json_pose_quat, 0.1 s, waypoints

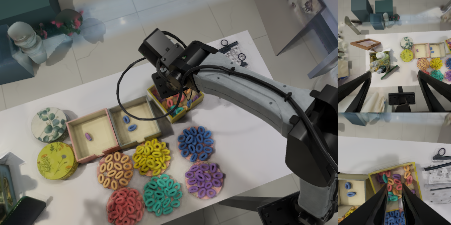R 422 -107 84, 31 2 -95, 8 -100 1, 30. L 279 350 319, 48 -1 -88, -3 -100 -1, 98. Camera 150 -4 759, 28 -10 -96, -35 -94 0
{"right": {"position": [0.422, -0.107, 0.084], "rotation": [0.003, -0.987, -0.039, -0.158], "gripper": 0.030}, "left": {"position": [0.279, 0.350, 0.319], "rotation": [0.000, 0.968, -0.014, 0.249], "gripper": 0.098}}

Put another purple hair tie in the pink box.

{"right": {"position": [0.430, -0.111, 0.042], "rotation": [-0.002, -0.993, 0.054, -0.107], "gripper": 0.031}, "left": {"position": [0.280, 0.350, 0.320]}}
